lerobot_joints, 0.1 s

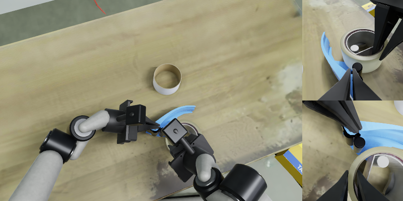R joints 14 11 -46 -133 -3 81 6, 349 78 53, 45 37 -81, 63 -77 0, 12. L joints -20 53 -41 -84 27 -26 -68, 402 122 64, -7 -91 -40, -99 10 -4, 3. Camera 252 166 726, 32 -5 -95, -7 -100 4
{"right_j1.pos": 14.2, "right_j2.pos": 11.0, "right_j3.pos": -45.8, "right_j4.pos": -133.5, "right_j5.pos": -2.7, "right_j6.pos": 81.0, "right_j7.pos": 6.1, "right_grip.pos": 13, "left_j1.pos": -20.4, "left_j2.pos": 53.3, "left_j3.pos": -40.7, "left_j4.pos": -84.5, "left_j5.pos": 27.4, "left_j6.pos": -26.2, "left_j7.pos": -67.5, "left_grip.pos": 3}

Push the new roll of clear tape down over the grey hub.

{"right_j1.pos": 15.1, "right_j2.pos": 10.5, "right_j3.pos": -46.2, "right_j4.pos": -133.8, "right_j5.pos": -4.6, "right_j6.pos": 81.2, "right_j7.pos": 4.9, "right_grip.pos": 0, "left_j1.pos": -20.1, "left_j2.pos": 53.7, "left_j3.pos": -41.4, "left_j4.pos": -84.3, "left_j5.pos": 26.7, "left_j6.pos": -25.3, "left_j7.pos": -67.4, "left_grip.pos": 3}
